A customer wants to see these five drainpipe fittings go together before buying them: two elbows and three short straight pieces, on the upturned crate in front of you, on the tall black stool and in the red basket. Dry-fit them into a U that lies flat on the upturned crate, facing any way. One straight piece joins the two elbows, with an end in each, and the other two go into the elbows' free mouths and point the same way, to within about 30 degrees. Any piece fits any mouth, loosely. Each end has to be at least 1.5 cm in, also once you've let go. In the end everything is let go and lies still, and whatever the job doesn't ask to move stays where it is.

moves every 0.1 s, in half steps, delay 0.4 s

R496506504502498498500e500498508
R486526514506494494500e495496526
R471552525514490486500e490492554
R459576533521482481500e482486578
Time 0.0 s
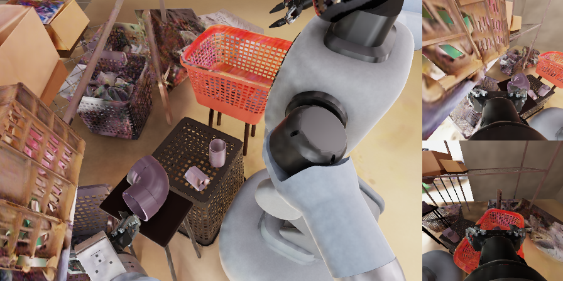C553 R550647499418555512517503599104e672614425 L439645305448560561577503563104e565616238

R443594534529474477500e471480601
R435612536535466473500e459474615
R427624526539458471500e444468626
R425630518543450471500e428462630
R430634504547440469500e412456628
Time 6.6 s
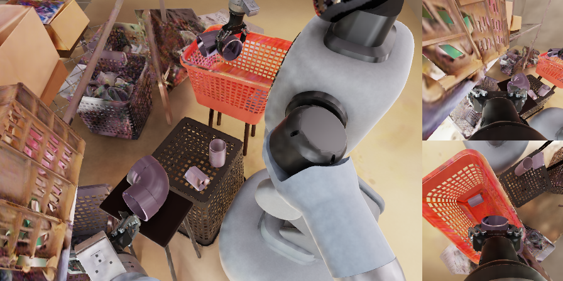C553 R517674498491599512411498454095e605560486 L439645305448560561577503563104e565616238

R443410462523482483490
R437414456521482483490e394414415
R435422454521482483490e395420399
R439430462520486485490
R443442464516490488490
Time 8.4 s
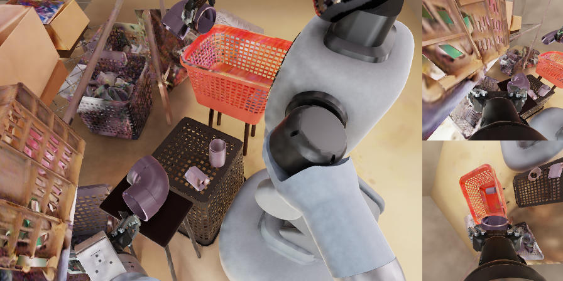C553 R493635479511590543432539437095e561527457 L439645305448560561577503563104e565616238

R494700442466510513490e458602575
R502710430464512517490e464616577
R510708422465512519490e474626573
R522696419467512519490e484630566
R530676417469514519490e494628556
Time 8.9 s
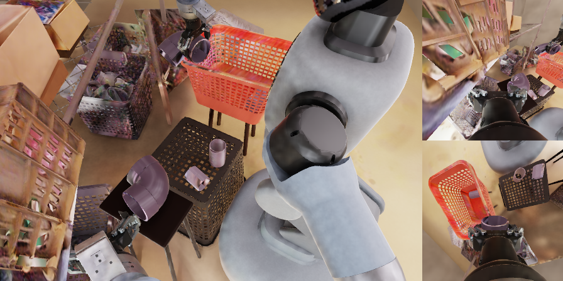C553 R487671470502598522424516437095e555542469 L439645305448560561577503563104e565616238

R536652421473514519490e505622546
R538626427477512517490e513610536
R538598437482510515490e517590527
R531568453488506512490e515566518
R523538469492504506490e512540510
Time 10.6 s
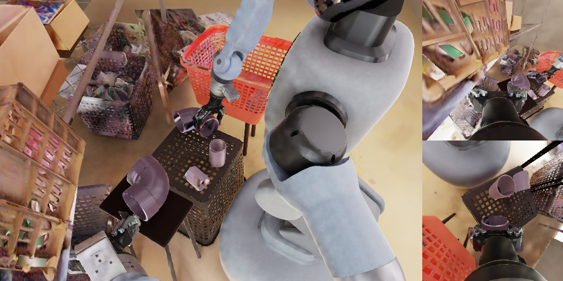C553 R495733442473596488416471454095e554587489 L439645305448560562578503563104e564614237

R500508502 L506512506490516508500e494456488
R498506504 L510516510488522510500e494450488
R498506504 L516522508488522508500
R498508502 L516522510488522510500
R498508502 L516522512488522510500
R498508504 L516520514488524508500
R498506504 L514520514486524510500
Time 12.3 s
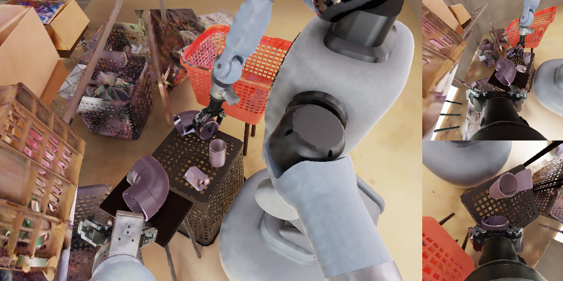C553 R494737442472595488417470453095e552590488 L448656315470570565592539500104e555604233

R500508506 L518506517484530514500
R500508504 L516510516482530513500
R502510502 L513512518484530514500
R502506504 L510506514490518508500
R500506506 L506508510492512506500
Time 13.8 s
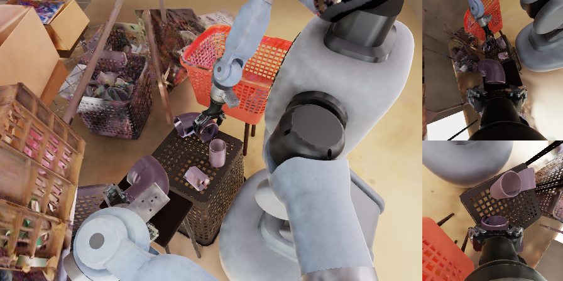C553 R494740442473595488417470453095e551592488 L454663323482582554567551446104e541601231

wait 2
R500502500
R500504500
R502504500500500500514
R500502500500500500509
R500502500500500500508
hold
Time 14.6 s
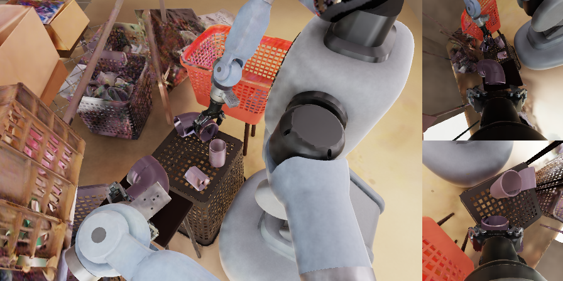C553 R494740442473596489417471453095e551592488 L454664324482582554565551444104e540601231

hold
hold
hold
R510472500496504500500
R520444501494506502500
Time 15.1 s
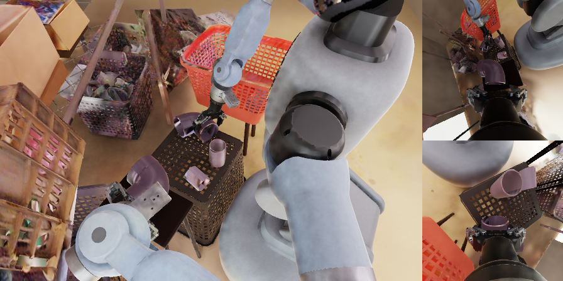C553 R494740442473596489417471453103e554590489 L454664324482582554565551444104e540601231

R530416493488510502500
R541406481484514502500
R547404471482516503491
R551408461482514505491
R549422459484512504493
R543432461486510502500
R523460477492504502500
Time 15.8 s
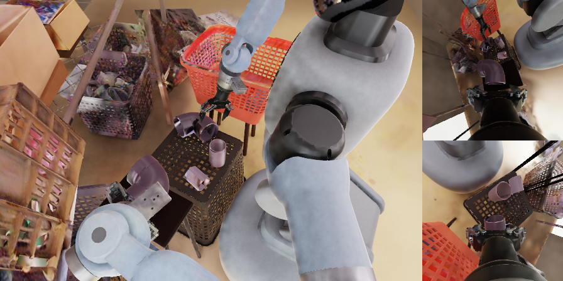C553 R502722441469593483413465465101e569582493 L454664324482582554565551444104e540601231

R506484488
R502498496
R502498496
R500498496
hold
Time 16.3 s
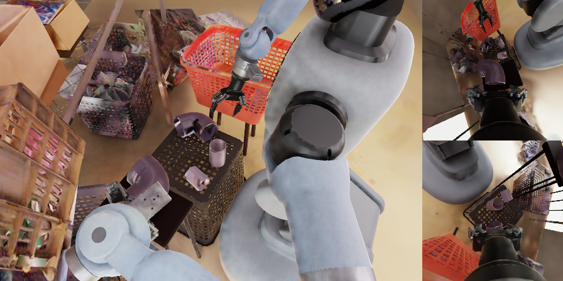C553 R510710435466591477412461475094e588578494 L454664324482582554565551444104e540601231

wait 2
R506500498498502500500e508502500
R522504491492508502500e538514501
R545510481484516506500e576530500
R565514464474522507500e608542495
R576510444468526509500e631550482
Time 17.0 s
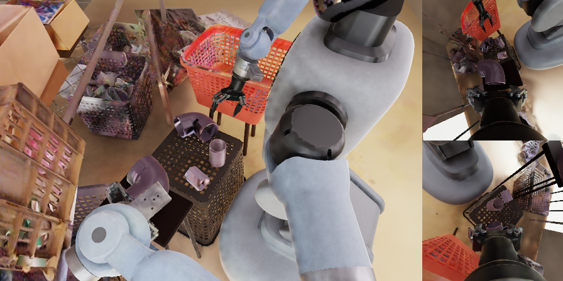C553 R510709434466591476412460475094e592579494 L454664324482582554565551444104e540601231

R572496430466532511500e643554466
R562480420462534513500e647554450
R544466417462536517500e640548436
R524456427467536519500e624544428
R516454438472532515500e604534427
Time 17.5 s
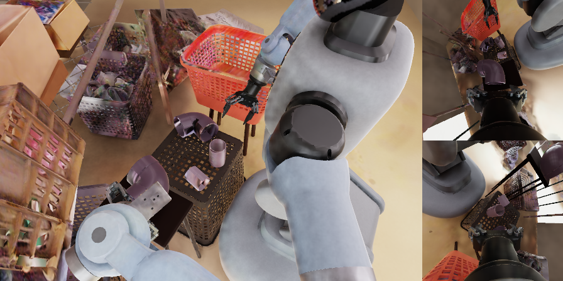C553 R524710423449579465415448508094e619589488 L454664324482582554565551444104e540601231

R501456452476524513500e576526438
R499470476488514510500e543512461
R500488490496506502500e516504484
R504498494
R502500498
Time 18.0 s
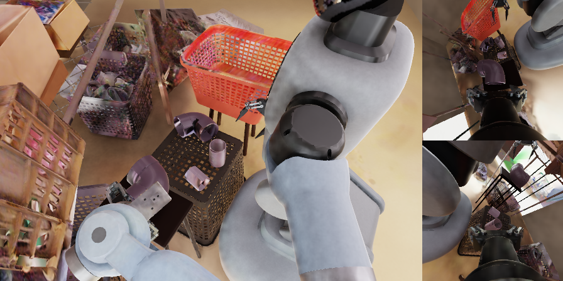C553 R528700408430561464429443541094e643597476 L454664324482582554565551444104e540601231

hold
hold
R506514510496506498500e508506490
R513546538486518494500e531524467
R522588569474534487500e554552436
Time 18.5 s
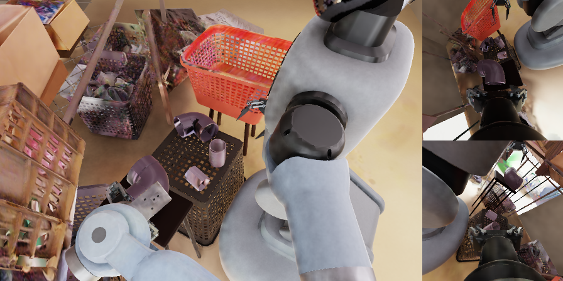C553 R528698407428560464431443544094e650600470 L454664324482582554565551444104e540601231

R524616581462548487500e563584408
R514620562448554495500e555612388
R495612532440554504500e533634379
R470596501438548512500e505642382
R451574475443540518500e481632397
R447552468455530519500e470606421
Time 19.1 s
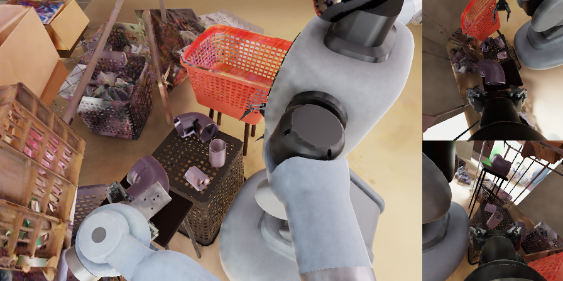C553 R531716418421554470447466578094e657614455 L454664324482582554565551444104e540601231

R465532475472516511500e473566451
R486518494490506504500e487526482
R498508502
hold
hold
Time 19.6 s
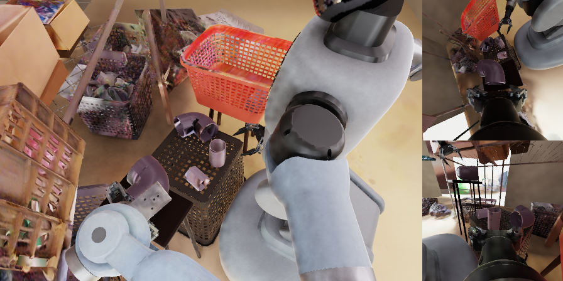C553 R520730412407530478477502597094e658641432 L454664324482582554565551444104e540601231

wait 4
R480506493 L500518514500498498500
R462510489 L499536526
R452512487 L501548532
R454514489 L499550532
R454516489 L499544528
R454516489 L497540524
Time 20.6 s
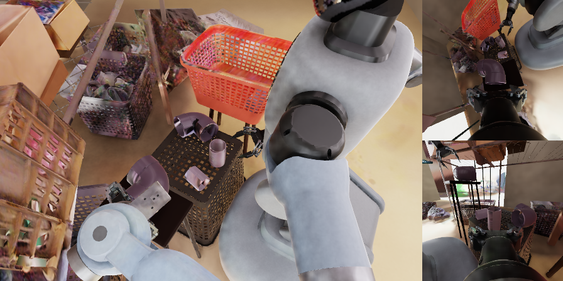C553 R515732411407530478478502598094e654647429 L454668327482582554566551444104e537600231

R460514489 L496530516
R466512491 L498524510
R476512493 L496512502
R482508493 L498504500
R494506496500498498460 L496502498500498500460
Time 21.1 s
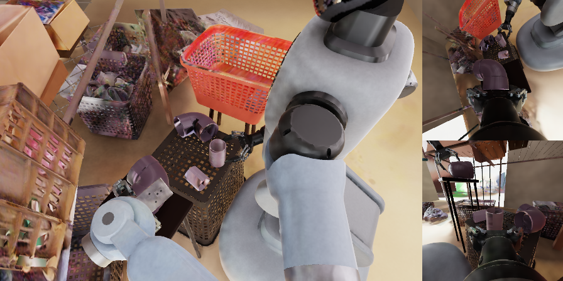C553 R504735409407529479478502598094e649654427 L453677333483582554566551444104e530599231

R498504498500498498460 L498502498500498500460
R502502500500500500460 L498502498500498500460
R500500500500500500460 L498500498500500500460
R502500500500500500460 L498500498500500500460
R502500500500500500460
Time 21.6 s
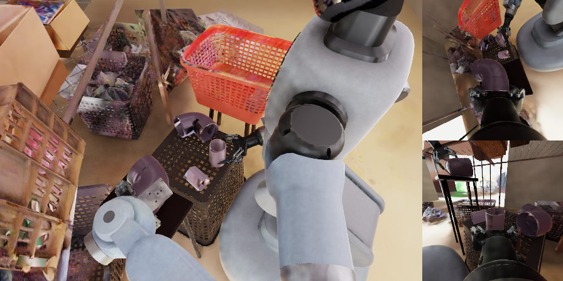C553 R501736408407530478477502597065e645658426 L453678334483582554566550444097e528598231

R502500500500500500460
R500486500 L500486500
R500472500 L500472500
R498450500 L498450502
R498434502 L496434506
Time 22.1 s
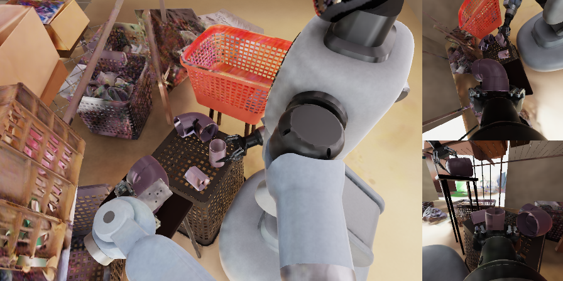C553 R501736408407530478478502597064e646657426 L453678334483582554566551444097e529598231

R498452500 L496454506
R496478500 L496480506
L500494504
L500496504
L500496504
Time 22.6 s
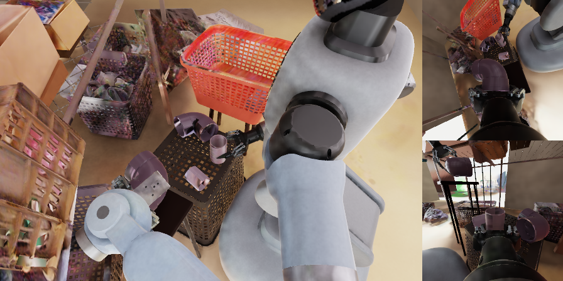C553 R501727407407530478477502597064e649654427 L453669333483583553566550444097e530599231

L500496504
L500496504
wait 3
R500494500504496498490 L510496504504500500490
R500490498508494496490 L520492507508500498490
R500484494514490494490 L528494509508498498490
R500482488518486495490 L528496509508498498490
R496478486520484493490 L530498511510500498490
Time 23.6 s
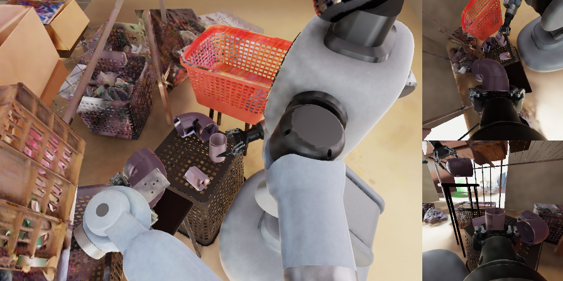C553 R501727407408531478477501597064e649653428 L453668334482582555566551445097e532600231

R496480484522484491490 L528500511510500498490
R493476482522484493490 L530502511508500498490
R495480480522484491490 L530502511508500498490
R495482482522484491490 L530502511510500496490
R495480482522482493490 L530502509510500496490
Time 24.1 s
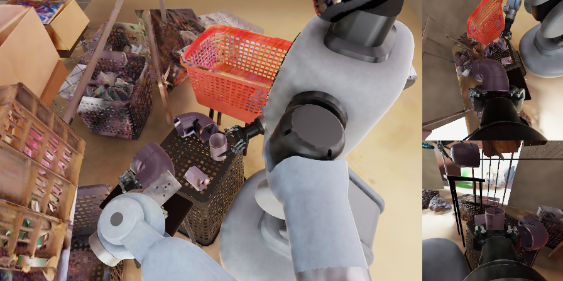C553 R502724406413542474466488593064e650651434 L459667336482577561567555450097e539601231

R494484486522482493490 L530504509508498496490
R494486486522482491490 L530504511508498498490
R494488488522482491490 L530504513510500498490
R494486490520482493490 L530506511510502496490
R494490494520480495490 L530506511508500496490
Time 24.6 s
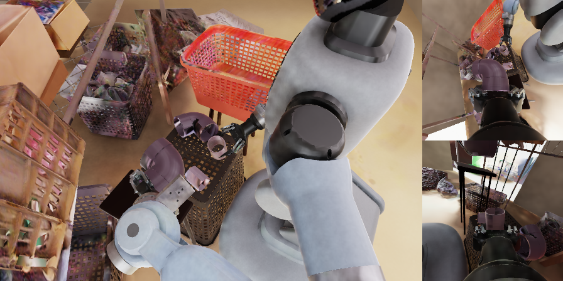C553 R502722403422556472452474583064e646650441 L466666339483572567568557455097e546601231

R494490498520480495490 L530506511508500496490
R496494502520480493490 L530506513508500496490
R496494502520478493490 L528508511508500496490
R496496506520478495490 L530508513508500496490
R496498508520478495490e467508523 L530508513508500496490
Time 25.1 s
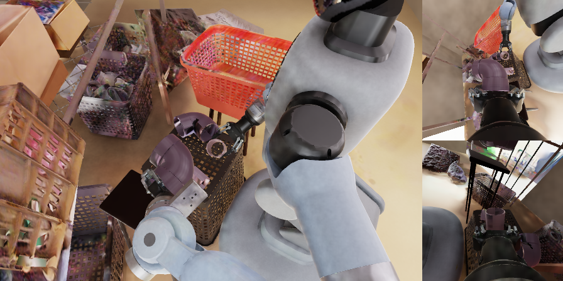C553 R502721402432568472435463567064e638652450 L473667343485566573570560461097e554602232

R498500510518476495490e467508519 L530508515510502496490
R496500512516478494490 L528510515510502496490
R497504518518476497490 L526512513508500494490
R501506518518476497490 L524510513508500494490
R503510522518476495490 L524510515508502496490
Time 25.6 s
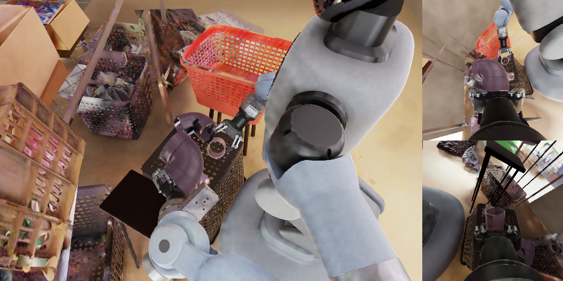C553 R502721403442576471422459548064e630653457 L479668346486561578571561465097e558602233

R503510520516476494490e474502515 L524512515506502496490
R503512524516476496490e476502513 L522514515506502496490
R503512524516476496490 L522514515508502496490
R503514526516478496490 L522514515506502496490
R505514524516478496490 L520516515506500496490
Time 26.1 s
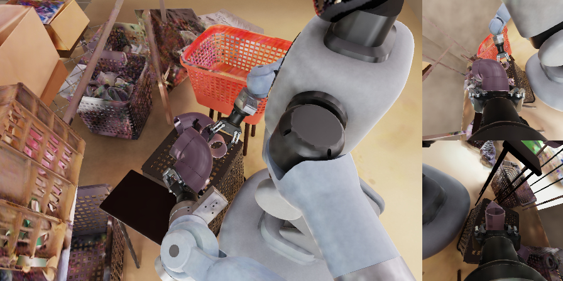C553 R503722407452583471412457521064e622652464 L485670350489556582573561468097e560603234

R507516524514478494490 L520516517506502496490
R505514524514478496490 L520516515504502494490
R505514524514480496490 L518518515504502496490
R507516522514480496490 L518518517504502498490
R505516522512482498490 L520518517502504496490
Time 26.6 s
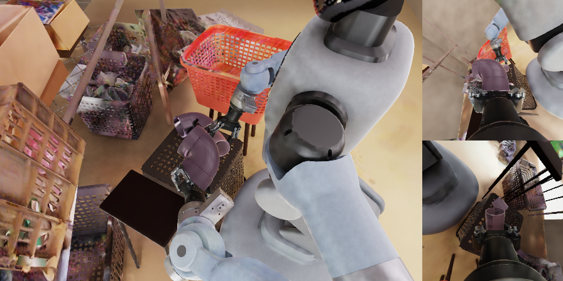C553 R505725412461588473409458497064e617651468 L490673354492551586574561470097e559604234

R507518524512482496490 L518518517
R507518524512482496490 L514520516502502498490
R503518522512482496490 L516520516502502498490
R505520520512484496490 L516522516500504498490
R503520520512486498490 L516520516
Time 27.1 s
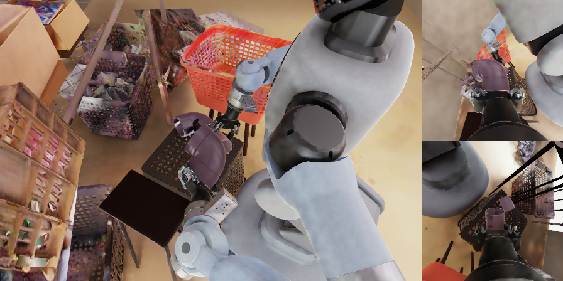C553 R507728416467591475410461479064e613650471 L493677358495550587574560470097e557607234

R503518518510488498490 L512520514500504498490
R502516514508490498490 L512518512
R500514512506492498490 L508516508
R500510510504496498490 L506508504
R500508510 L504508504
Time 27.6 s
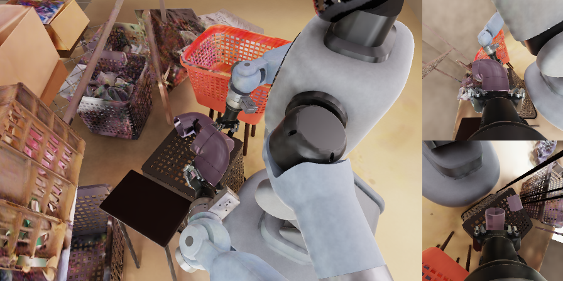C553 R508732420471594480414466463064e610649473 L497682362498549587574559469097e553610233

R498508508504498498490 L504510504498502500490
R500510508504496498490 L506510506
R498510508 L506510506
R500510510504498500490 L508510506500502500490
R498508508 L506508504
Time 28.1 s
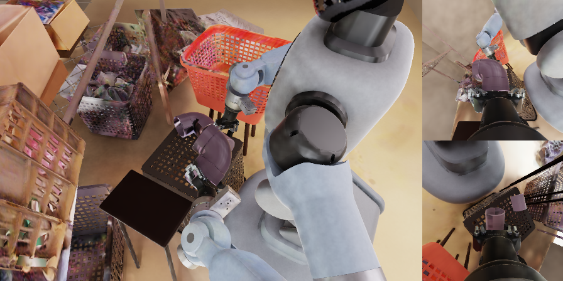C553 R508734422473595481415468459064e609650473 L498684364498549587574559468097e551612233

R498504504 L502506500
R498502504
R500502506
R500502506
R500502504
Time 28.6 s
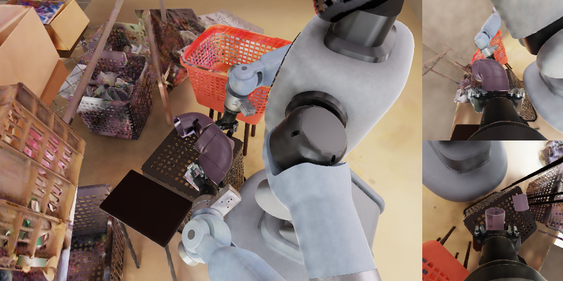C553 R507735422474595482415468457064e608650473 L499685365499550587574559467097e549613233

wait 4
R496506508502498498490 L508518506496502502490
R490510516 L514538512492504504490
R485506520 L520546517492506502490
R485502520 L519546519492506502490
R483496518 L520546517492504502490
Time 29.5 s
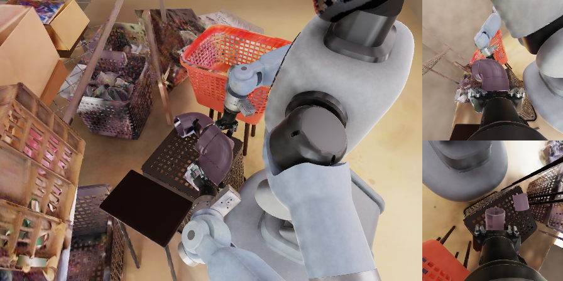C553 R507736423474595483416469456064e607650473 L499687365499551586573559466097e548614233

R483492520502500502490 L521544519492504500490
R486496516508500506490 L524544517492506500490
R488504514514500510490 L526546517492506500490
R492510508518500513490 L530544515492506500490
R496514506518500513490 L532542515492508498490
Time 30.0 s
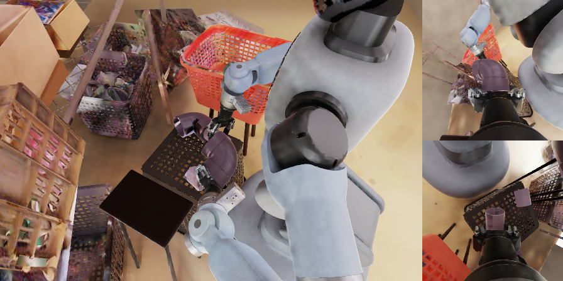C553 R504736428474595484416470455064e606650473 L504699369502557582570558458097e542620234

R494512504518498515490 L532538517490508498490
R494512504518498513490 L529538521490508500490
R496512500512500510490 L527534529490508502490
R496508498508500508490 L519536533490508504490
R502506498 L507532540492506506490
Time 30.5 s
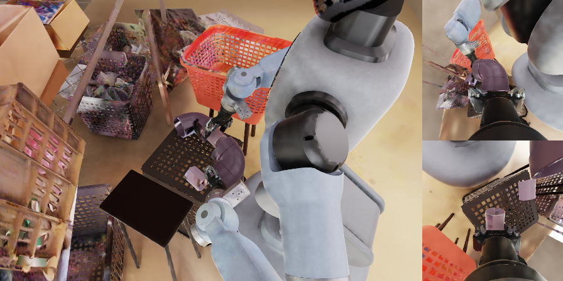C553 R500738435462593502420468449064e607651472 L512711373508565576566553447097e538631238

R502502494 L497532544492506508490
R500500496 L491530546492506510490
R500500496 L487530546492504512490
L485530544492504512490
L485530542492504512490
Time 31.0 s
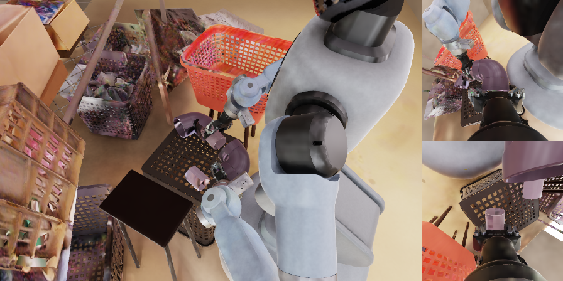C553 R499739436458590507422468447064e608652471 L515720380509572569560551439097e536643245

L487518526496502508490
L491516522496502506490
L489522520494502506490
L491520524494502506490
L494512514
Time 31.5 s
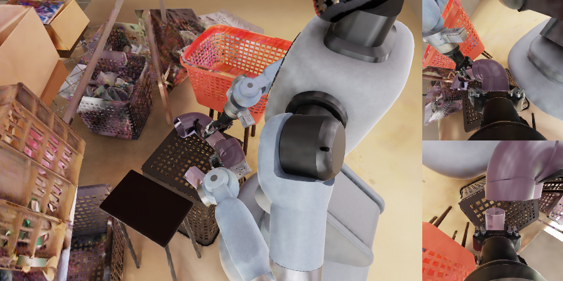C553 R499739436458590507422468447064e608652471 L511727389504577564553552433097e534656256

L496510512498502504490
L496514508496502504490
L498514508494502502490
L498510508
L496508508498502502490
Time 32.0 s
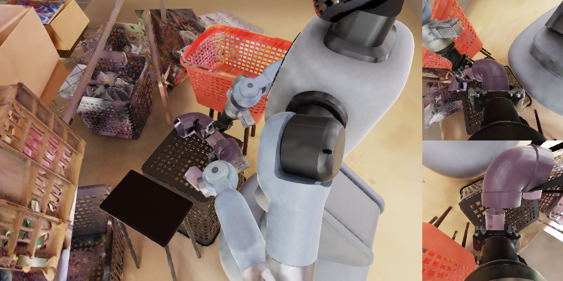C553 R499740435458590507422468447064e608652471 L509731393501580560548552430097e533661261

L496508506496502504490
L498508506
L500506508498500502490
L498506504
hold
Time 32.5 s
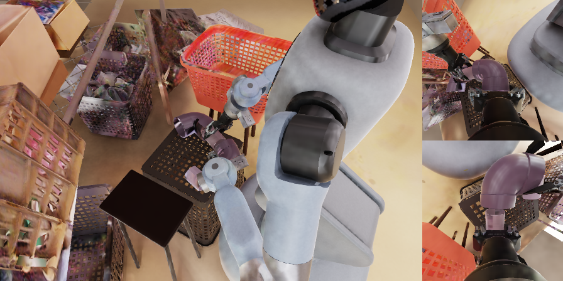C553 R499740435458590507422468447064e608652471 L508734394501582557545550427097e532663264

hold
hold
hold
hold
hold
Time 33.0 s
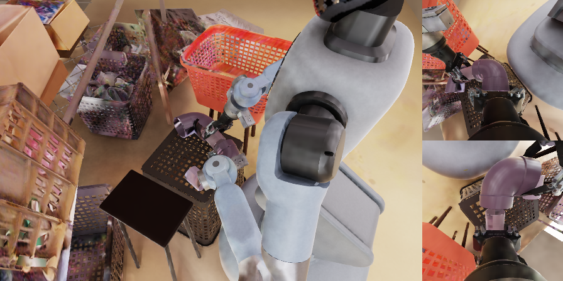C553 R499740435458590507422467447064e608652471 L508735395500583556545550426097e531665267

L494504512
L487506522500498498490
L481504527
L481502527
L488502516
L492500514
L492500516
L489500518
L494500510
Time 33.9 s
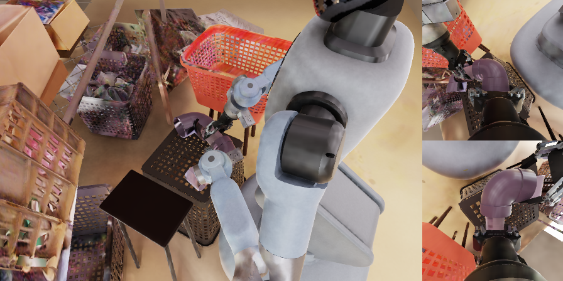C553 R499740435458590507422467447064e608652471 L504736401500583556546550427097e530668272

L496500508
L496500508
L496500510
L496500510
L494502510
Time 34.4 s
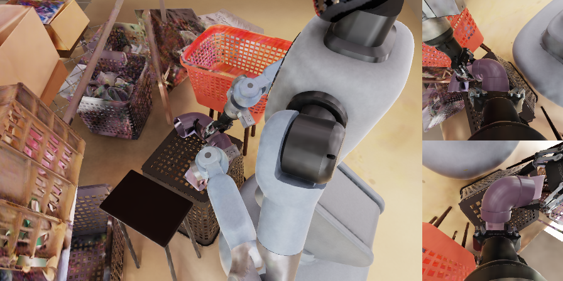C553 R499740435458590507422467447064e608652471 L502736403500583556546550426097e528670275

L492502508
L494502504
hold
hold
hold
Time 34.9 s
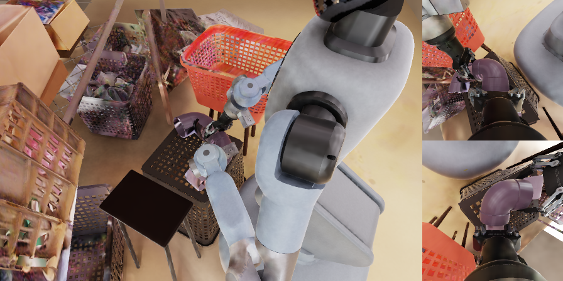C553 R499739435458590507422467447064e608652471 L501736406500583556546550426097e528671277

R502500500500500500525 L498500500500500500514
R502500500500500500525 L498500500500500500507
R500500500500500500522 L498502500500500500506
R500502502502500500507
hold
hold
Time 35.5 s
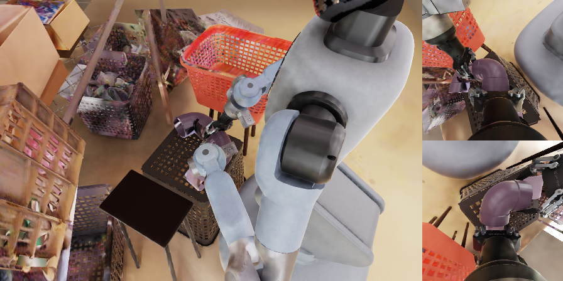C553 R499739435458590507422467447081e608652471 L501736406500583556546550426100e527671277

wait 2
R508478502490512498500 L500486490504494496500
R516458504482524495500 L501472482508488494500
R512440512480528495500 L497466474510484490500
R514440510478528495500 L499464476512482488500
R512436516478528497500 L493464472514478486500
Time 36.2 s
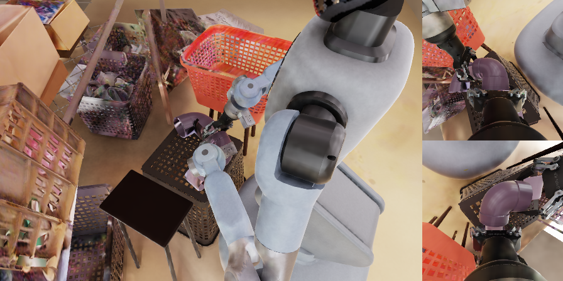C553 R500739435460591506419467451087e609651471 L501735406501582558547550428102e529671276

R514436516478528497500 L499464472516476484500
R513436518480528495511 L495464468516474484500
R513436518480528495511 L497464470517474482500
R511434520482526497508 L495464468517474482500
R513436522484524498500 L495464470517474482500
